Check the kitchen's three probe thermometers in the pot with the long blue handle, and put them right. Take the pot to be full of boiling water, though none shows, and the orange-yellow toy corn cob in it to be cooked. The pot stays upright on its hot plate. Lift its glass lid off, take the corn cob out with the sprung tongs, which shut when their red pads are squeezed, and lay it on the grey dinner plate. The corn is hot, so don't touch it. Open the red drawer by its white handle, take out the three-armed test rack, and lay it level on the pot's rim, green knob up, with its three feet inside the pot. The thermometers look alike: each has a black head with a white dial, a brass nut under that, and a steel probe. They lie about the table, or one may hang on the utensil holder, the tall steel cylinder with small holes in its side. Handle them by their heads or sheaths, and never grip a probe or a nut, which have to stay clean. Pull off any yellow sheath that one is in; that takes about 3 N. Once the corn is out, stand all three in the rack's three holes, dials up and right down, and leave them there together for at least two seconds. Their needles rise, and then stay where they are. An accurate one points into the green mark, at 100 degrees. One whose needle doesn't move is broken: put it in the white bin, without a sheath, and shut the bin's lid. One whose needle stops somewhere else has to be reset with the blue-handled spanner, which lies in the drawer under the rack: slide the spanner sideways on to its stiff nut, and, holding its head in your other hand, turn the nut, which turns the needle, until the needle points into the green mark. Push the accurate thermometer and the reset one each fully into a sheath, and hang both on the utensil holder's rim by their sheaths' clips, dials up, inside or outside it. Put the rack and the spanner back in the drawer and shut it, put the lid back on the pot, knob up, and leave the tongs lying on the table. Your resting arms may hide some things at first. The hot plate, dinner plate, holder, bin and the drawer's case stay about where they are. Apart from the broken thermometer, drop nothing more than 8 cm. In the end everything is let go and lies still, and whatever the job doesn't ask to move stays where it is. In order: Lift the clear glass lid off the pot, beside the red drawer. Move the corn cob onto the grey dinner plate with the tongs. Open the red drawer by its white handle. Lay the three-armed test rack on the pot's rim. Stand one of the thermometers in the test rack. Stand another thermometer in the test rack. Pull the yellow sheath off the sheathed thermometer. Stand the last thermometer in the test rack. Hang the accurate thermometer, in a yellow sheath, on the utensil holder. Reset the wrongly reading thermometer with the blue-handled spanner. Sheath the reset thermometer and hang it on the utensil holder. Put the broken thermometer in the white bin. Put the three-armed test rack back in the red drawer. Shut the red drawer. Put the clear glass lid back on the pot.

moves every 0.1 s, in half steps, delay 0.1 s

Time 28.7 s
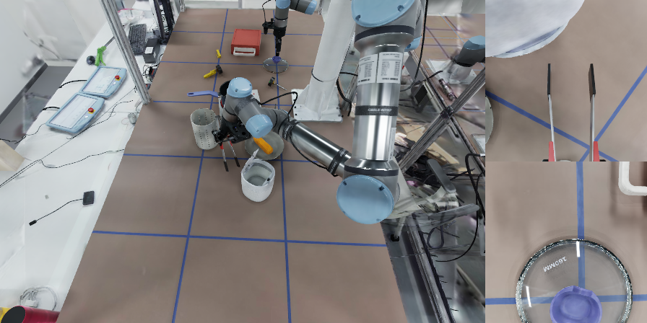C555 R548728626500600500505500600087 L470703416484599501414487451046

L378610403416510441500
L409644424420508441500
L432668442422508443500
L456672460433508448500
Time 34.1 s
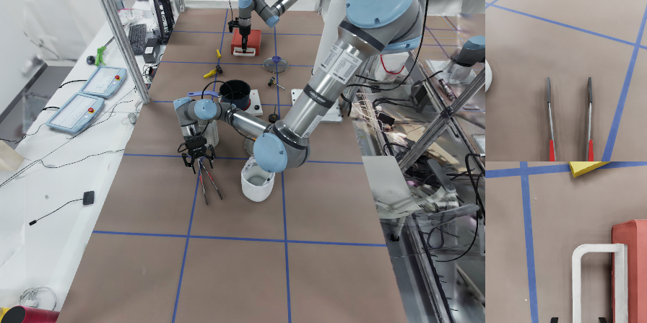C555 R495738645500600500510500600040 L450736404523580444407500462075

R496540500
R498526500
R500516498
R500510498
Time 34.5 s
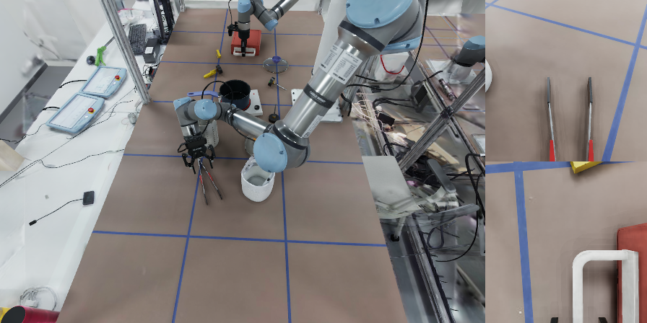C555 R495742646500600500510500600040 L450736404523580444407500462075

R500506498
R500504498500498500460
R500502500500498500460
R502502500500498500460
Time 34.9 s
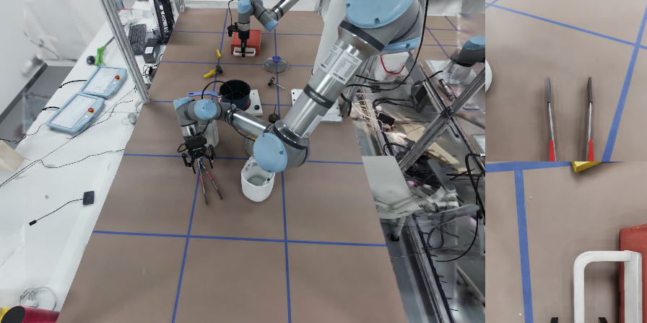C555 R495743645500600500510500600040 L450736404523580444407500462075

hold
R502500500500500500468
R500500500500500500482
R500500500500500500490
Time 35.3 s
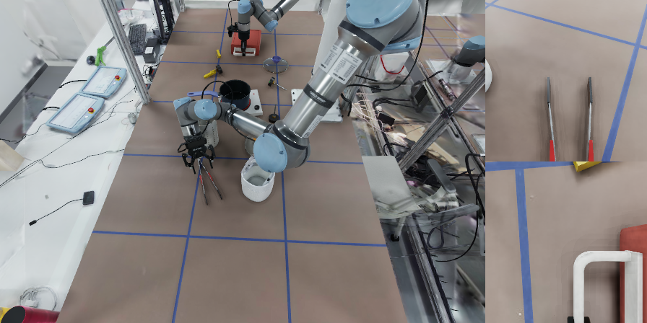C555 R495743645500600500509500600009 L450736404523580444407500462075

R500500500500500500490
R498500482500500500490
R496500462
R493500424
R490500394
R488498373
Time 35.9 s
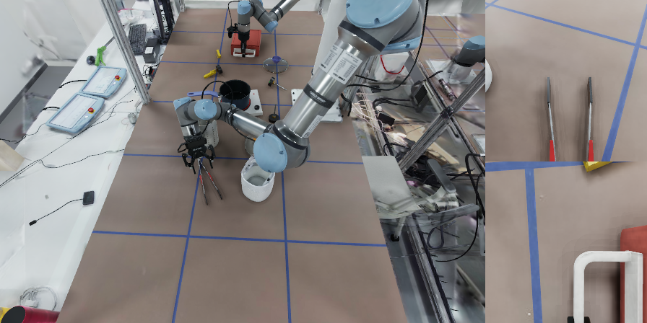C555 R494743640500600500509500600009 L450736404523580444407500462075

R487498357
R486498349
R486498345
R486500353
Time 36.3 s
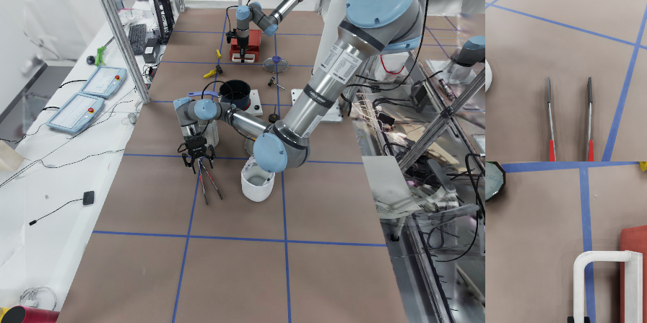C555 R493743623500600500509500600009 L450736404523580444407500462075

R487500361
R489500384
R491498404
R496498436
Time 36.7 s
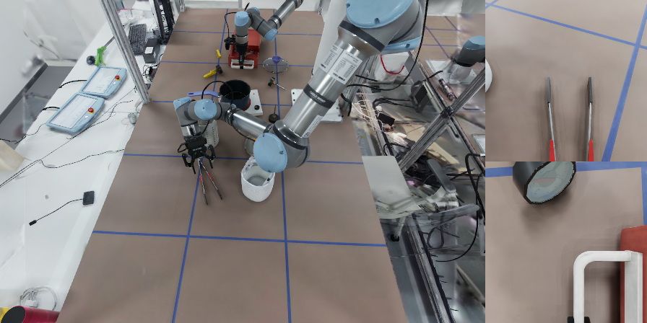C555 R491743607500600500509500600009 L450736404523580444407500462075

R496498460
R498498478500502500530
R499498490500502500530
R499498494500502500530
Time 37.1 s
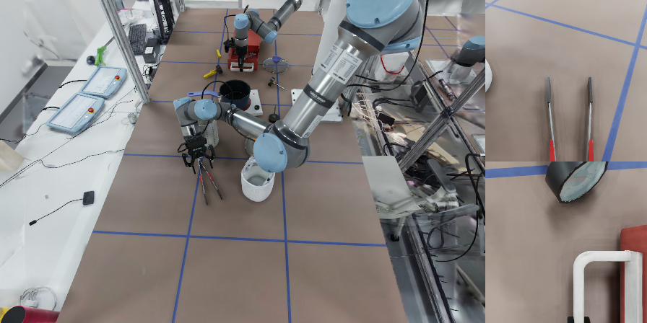C555 R491743603500600500509500600009 L450736404523580444407500462075

R500498496500502500530
R500500498500500500525
R500500500500500500511
hold
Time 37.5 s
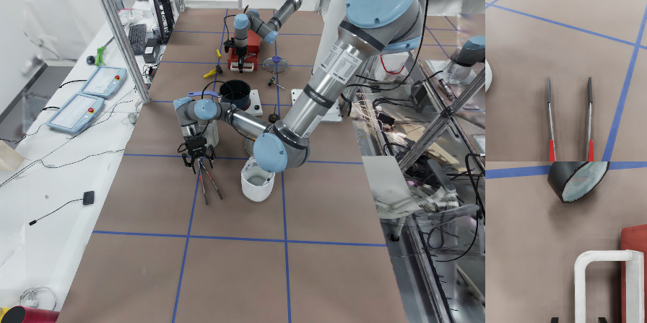C555 R491743602500600500509500600039 L450736404523580444407500462075

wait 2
R500458500
R500416500
R513390535
R527380572
R549410622
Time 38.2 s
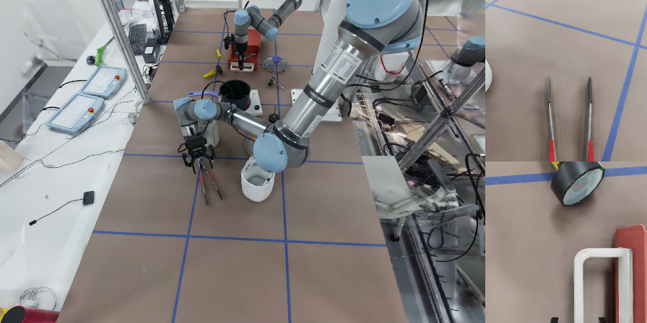C555 R492734604500600500509500600040 L450736404523580444407500462075

R565442659
R577470686
R583488699
R571516680
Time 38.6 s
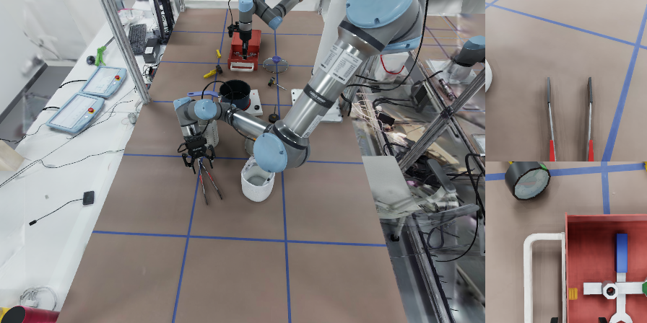C555 R499728623500600500509500600040 L450736404523580444407500462075

R555540658
R536538609
R520530568
R512518539
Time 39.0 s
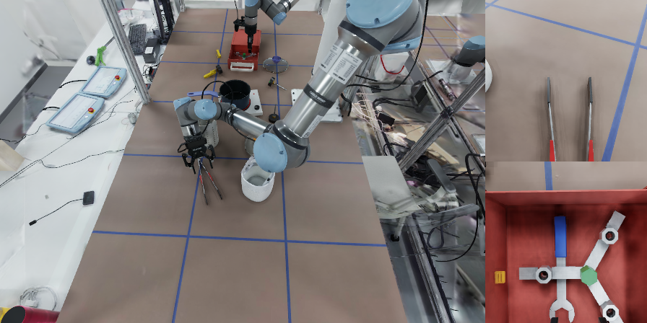C555 R506732640500600500509500600040 L450736404523580444407500462075

R504508520
R501504510
R501502506
hold
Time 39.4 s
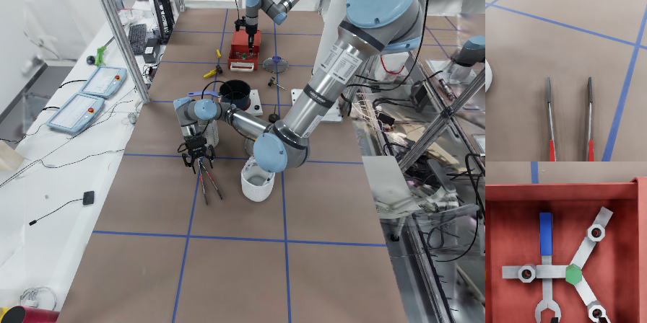C555 R506733643500600500509500600040 L450736404523580444407500462075

hold
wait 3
R466510497
R431520496500498500500
R423538497
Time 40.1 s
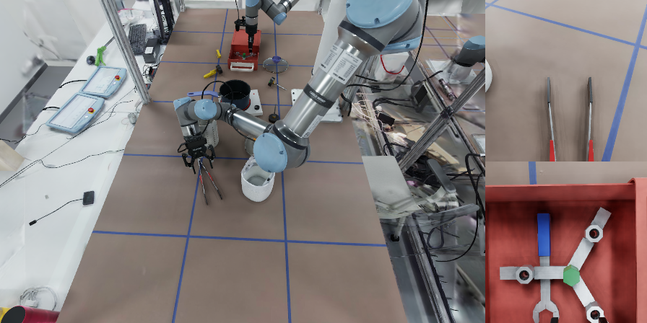C555 R505733643500600500509500600040 L450736404523580444407500462075

R425552497
R446550499
R466544497
R480534498
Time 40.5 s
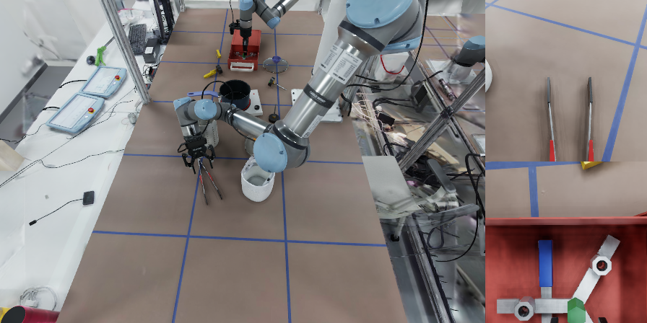C555 R496739643500600500509500600040 L450736404523580444407500462075

R490528499
R496520498
R500514498
R500508496
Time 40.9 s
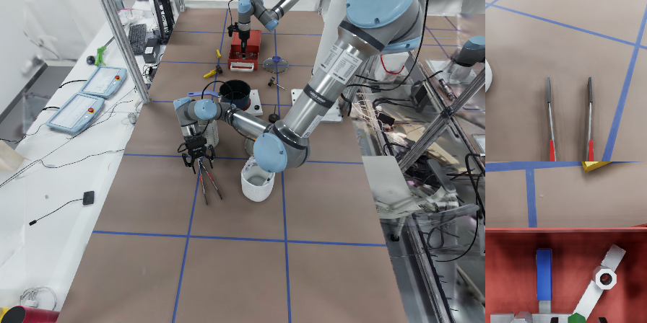C555 R495742643500600500509500600040 L450736404523580444407500462075

R500504496
R500502496500500500460
R500500498500500500460
R500500498500500500460
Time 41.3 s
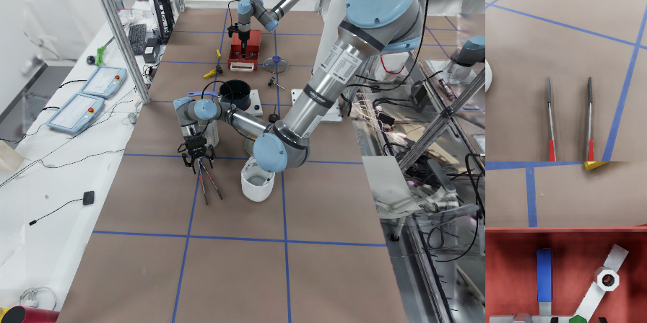C555 R495743643500600500508500600040 L450736404523580444407500462075

hold
R500498500500500500469
R500498502500500500481
R500498502500500500481
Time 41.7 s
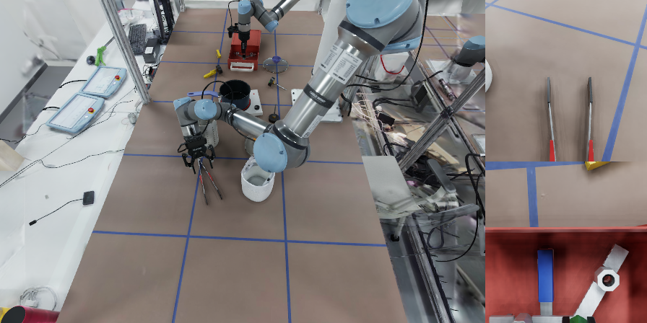C555 R495743642500600500508500600019 L450736404523580444407500462075

R500478502500500500481
R500458502
R500412502
R500372500
R496356460
R491352421
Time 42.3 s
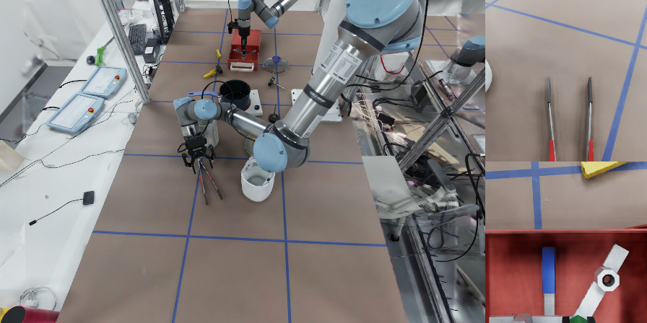C555 R495732642500600500508500600019 L450736404523580444407500462075

R486370371500498500490
R480386333
R478402311
R477412297
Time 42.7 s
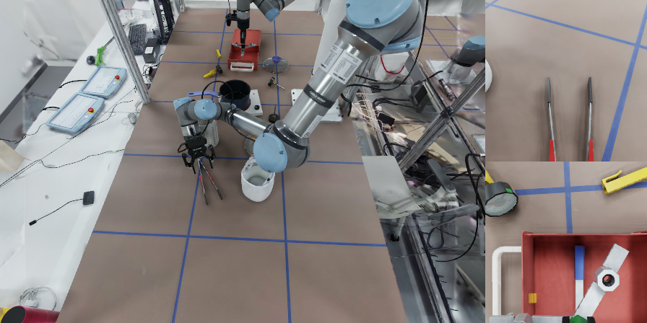C555 R493716626500600500508500600019 L450736404523580444407500462075

R478420289
R478426285500498500490
R477438279
R477448277
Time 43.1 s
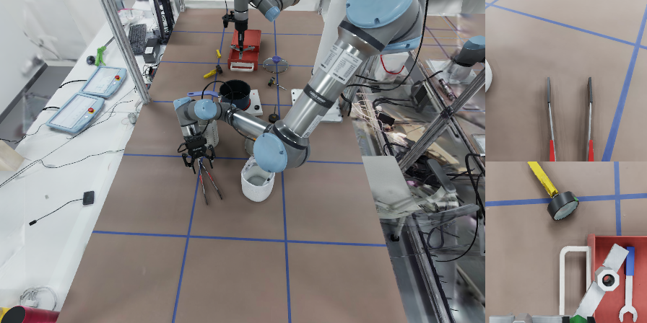C555 R490707601500600500507500600019 L450736404523580444407500462075

R475464275
R475476273500498500490
R475490271
R475500271
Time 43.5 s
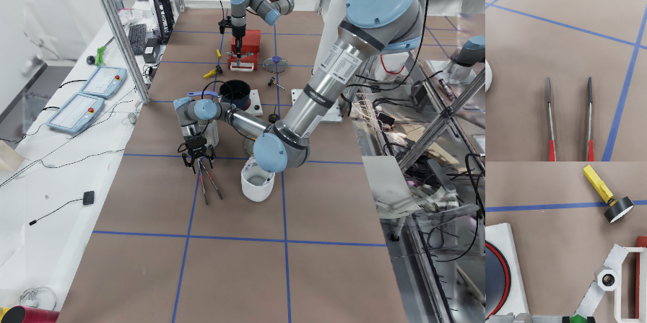C555 R487703574500600500507500600019 L450736404523580444407500462075

R475508269500498500490
R477512269
R478514283
R479514295500498500490
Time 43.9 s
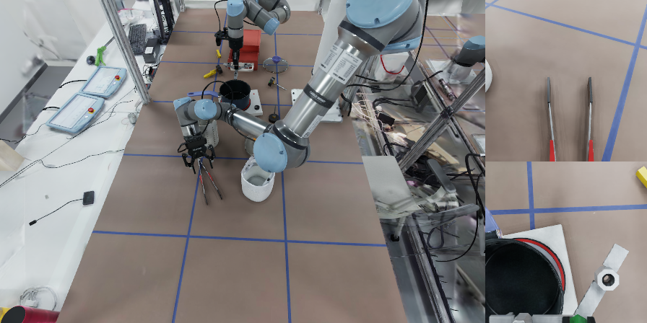C555 R484704547500600500506500600019 L450736404523580444407500462075

R486510349
R491506398
R495502442
R497500470
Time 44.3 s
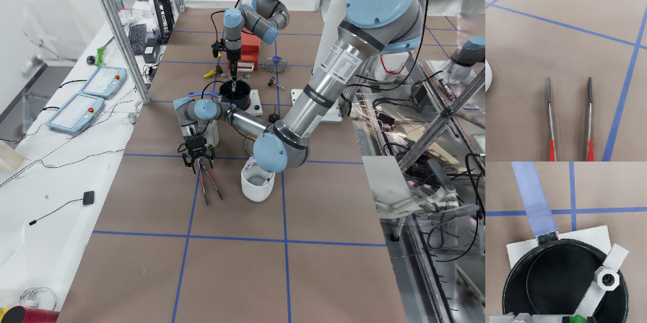C555 R482706530500600500505500600019 L450736404523580444407500462075

R499500486
hold
R501500506
R501500510
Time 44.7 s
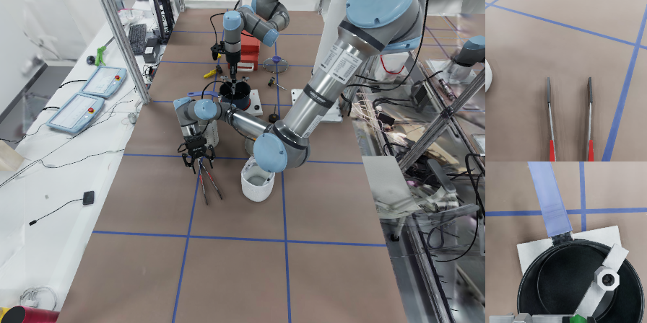C555 R482706527500600500505500600019 L450736404523580444407500462075

R501500512
R501500512
R501500510
R499500506
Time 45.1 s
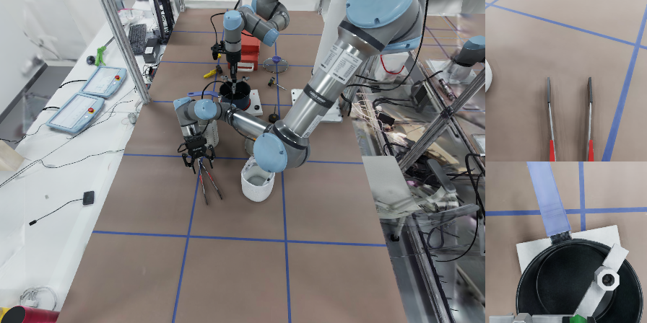C555 R482706528500600500505500600019 L450736404523580444407500462075

R498500504
hold
hold
hold
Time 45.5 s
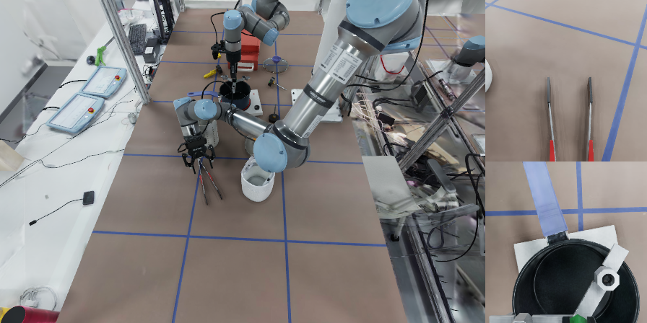C555 R482706529500600500505500600019 L450736404523580444407500462075

hold
R500524498
R500548500500500498490
R500558500
R504564500
R504554500
R504544500
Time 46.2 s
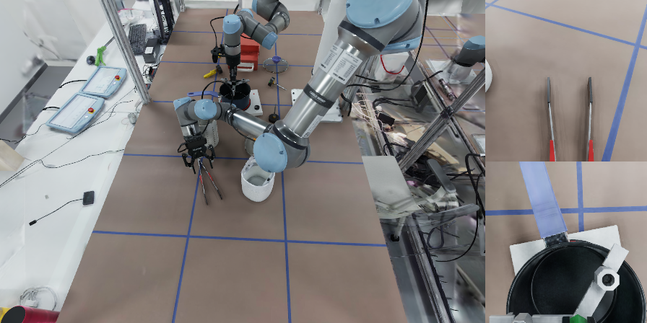C555 R482712529501600500505500600019 L450736404523580444407500462075

R504534500
R504528500
R504520500
R504514500
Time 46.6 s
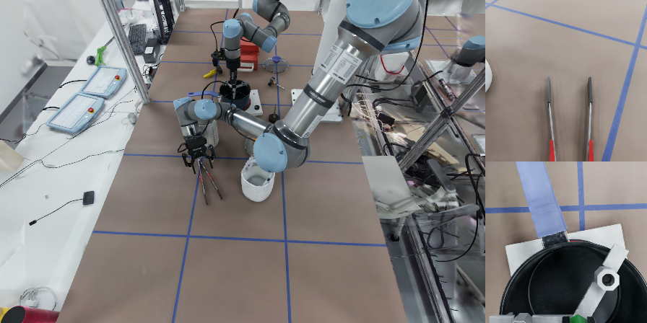C555 R482716529501600500505500600019 L450736404523580444407500462075

R504510500500500498521
R504506500500500498521
R504504498500500498521
R502502498500500500521
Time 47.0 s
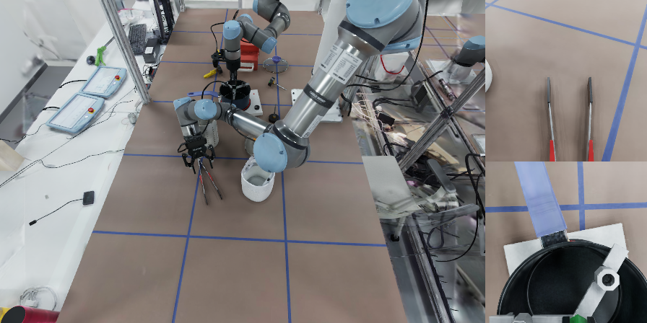C555 R482717529501600500505500600020 L450736404523580444407500462075

R502500498500500500519
R500500498500500500505
R500498500
hold
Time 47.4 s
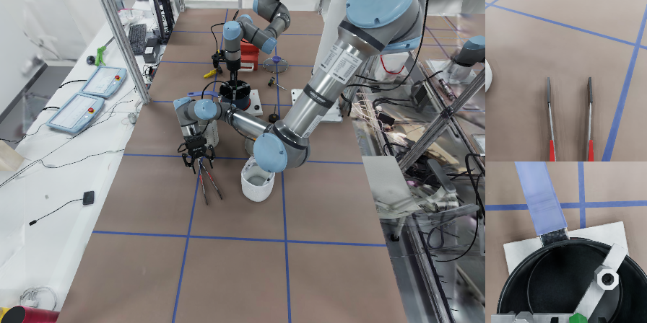C555 R482717529502600500505500600040 L450736404523580444407500462075

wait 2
R502456504500494500540
R505414506500490500540
R525418528496456498540
R543432548494426499540
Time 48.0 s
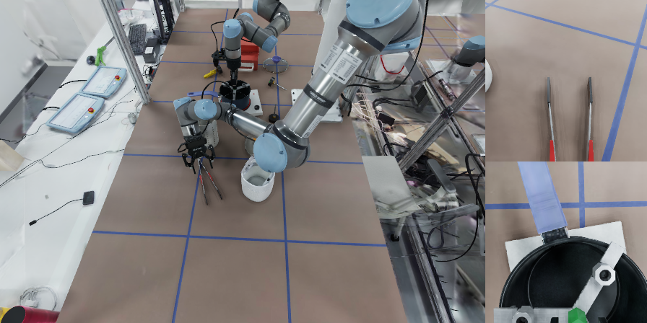C555 R483712529502600500502500600048 L450736404523580444407500462075

R560468567488396499531
R572498582486378499517
R578516587482368502500
R582528587480364502500
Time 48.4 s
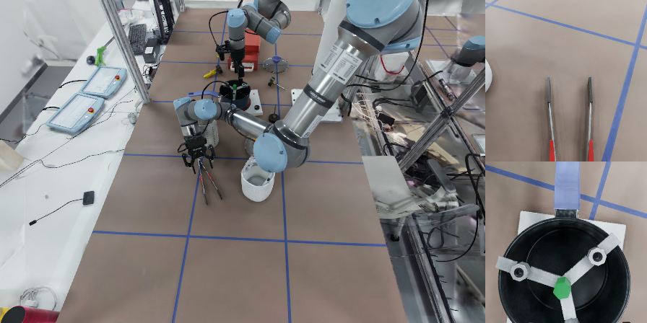C555 R490708537503600497460504592079 L450736404523580444407500462075

R586534586480362504500
R587536588480360504500
R589538588478360504500
R589538588478360504500
